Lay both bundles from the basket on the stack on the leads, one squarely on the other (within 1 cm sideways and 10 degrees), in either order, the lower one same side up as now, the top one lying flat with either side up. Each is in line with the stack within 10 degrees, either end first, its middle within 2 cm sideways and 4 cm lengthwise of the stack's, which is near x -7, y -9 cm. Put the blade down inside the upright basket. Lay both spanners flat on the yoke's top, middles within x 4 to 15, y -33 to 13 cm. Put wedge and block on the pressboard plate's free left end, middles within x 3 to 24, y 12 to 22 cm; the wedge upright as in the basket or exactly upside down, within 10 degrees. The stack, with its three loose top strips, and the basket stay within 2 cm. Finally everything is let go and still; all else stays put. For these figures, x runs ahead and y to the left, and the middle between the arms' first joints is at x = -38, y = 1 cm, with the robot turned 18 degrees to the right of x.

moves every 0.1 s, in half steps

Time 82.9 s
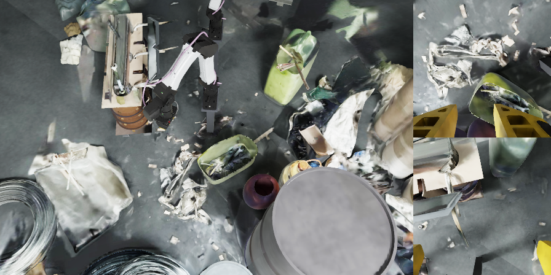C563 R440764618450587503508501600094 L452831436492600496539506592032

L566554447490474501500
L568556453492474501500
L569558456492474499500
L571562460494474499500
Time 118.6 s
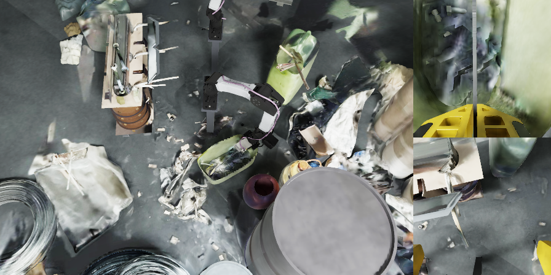C563 R440764618450587503508501600094 L550907444464593499439478576003

L468526518507504511498
L465524520507504513498
L463520522509502513498
L461514524509502513498
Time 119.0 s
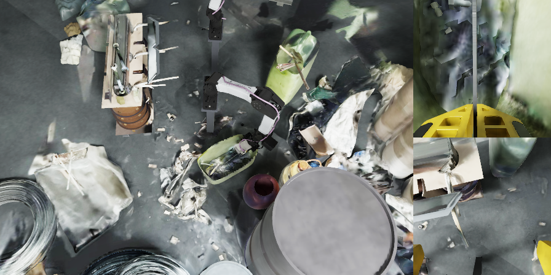C563 R440764618450587503508501600094 L550913443465594498439479576003

L461510522509502513498
L461508522508502515498
L461506522508502515498
L461506524510502515498
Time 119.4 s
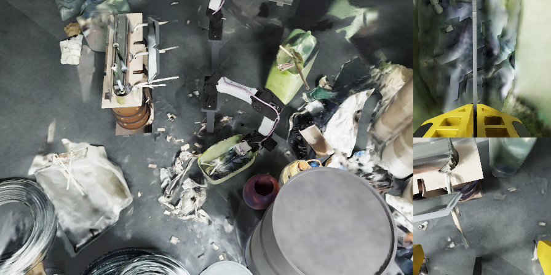C563 R440764618450587503508501600094 L551915443466594498439480577003

L459506524510502515498
L459504525510502515498
L459500525511500513498
L459498525511500511498
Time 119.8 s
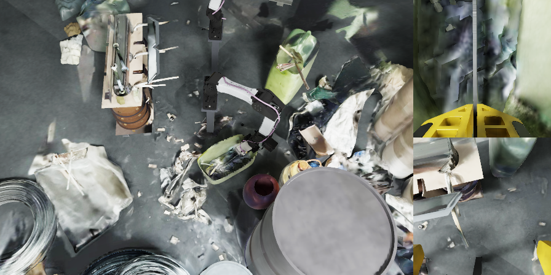C563 R440764618450587503508501600094 L551916443464593497440479577003

L459498525511500511498
L459498525511500511498
L459498525511500511498
L459498525511500511498
L459498525511500511498
L459498525511500511498
L461498526511500511498
L459496525511500511520
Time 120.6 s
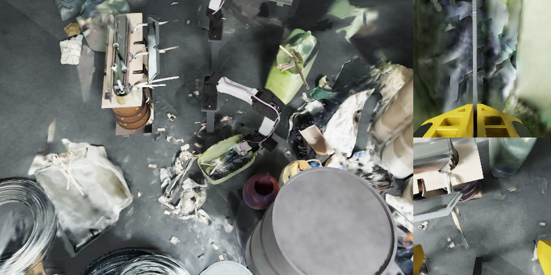C563 R440764618450587503508501600094 L551916443465593497440480577003

L459496524511500511520
L461496524511500513515
L467494520511500511500
L474492519509500511500
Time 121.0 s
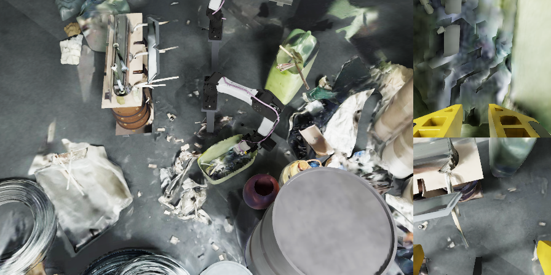C563 R440764618450587503508501600094 L549917444464593498440478577021

L474490517509500509500
L474450517509500509500
L474410517509500509500
L481372512507500509500
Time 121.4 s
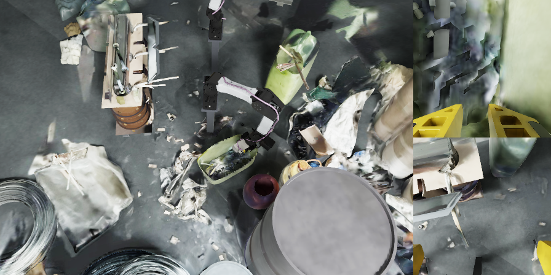C563 R440764618450587503508501600094 L546912447462592500440475576021

L496350502505500507500
L502350496504500504500
L487354507507500509500
L470396519511500513500
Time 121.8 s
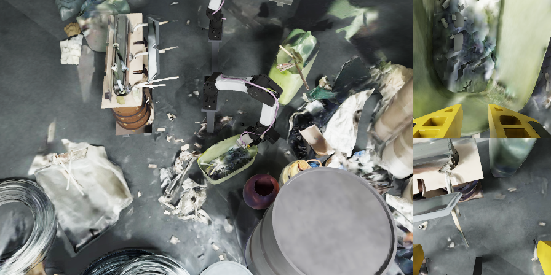C563 R440764618450587503508501600094 L551892443466594497439480577021

L463436524512500515500
L463468524512500515500
L463476524510500515500
L467478520511500513500
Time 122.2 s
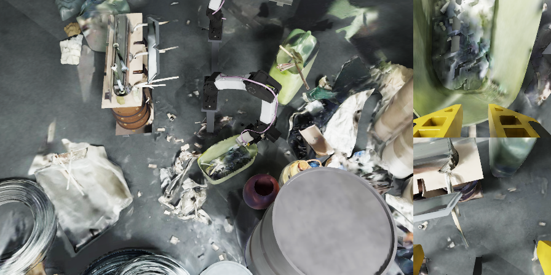C563 R440764618450587503508501600094 L550889444464593498440478577021

L470478519509500511500
L472478519509500511500
L472480517509500511500
L474478517509500511500
L474480515509500511500
L474480517509500511500
L474480515509500511500
L474480515509500509500
L474480515509500509500
L474480515509500509500
L476480515507500509500
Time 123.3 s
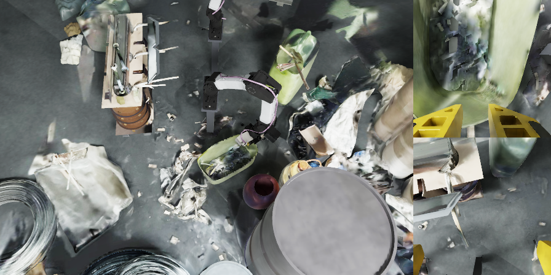C563 R440764618450587503508501600094 L549889444463593499440477577021

L476480515507500509500
L478480514507500509500
L485480510505500507500
L485480510505500507500
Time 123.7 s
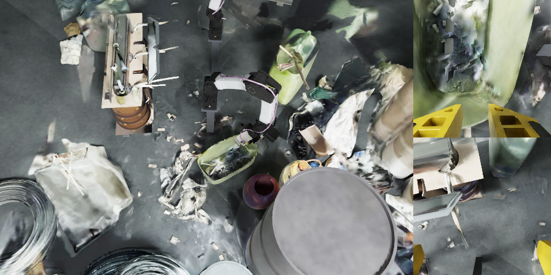C563 R440764618450587503508501600094 L548889445462593500440476576021

L487480509505502507500
L487480509505502507500
L487482509505500507500
L489482509503500506500
L489482507504500504500
L489482507504500504500
L489482507504502504500
L489482507504500504500
L489482507504500504500
L489482507504500504500
L489482507504500504500
L489482507504500504500
